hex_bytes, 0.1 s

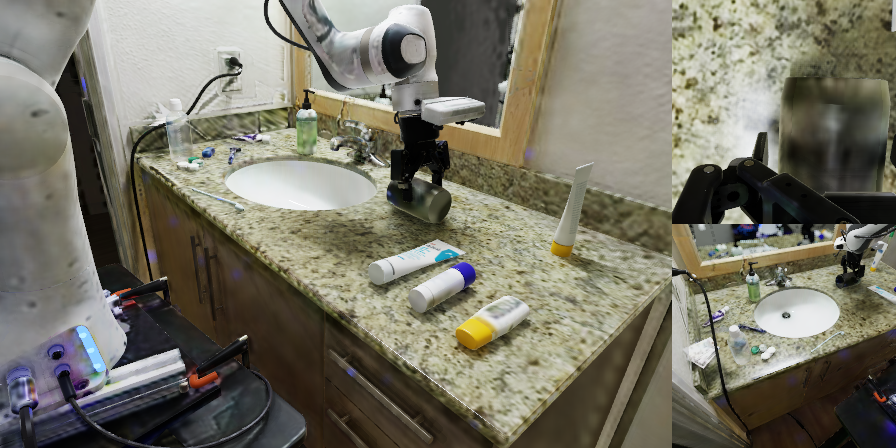R 181 331 816, 12 98 -17, -77 -2 -64, 88. Camera 373, 1 43 90, 100 -2 0

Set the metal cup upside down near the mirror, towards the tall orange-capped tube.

818805813806716805000
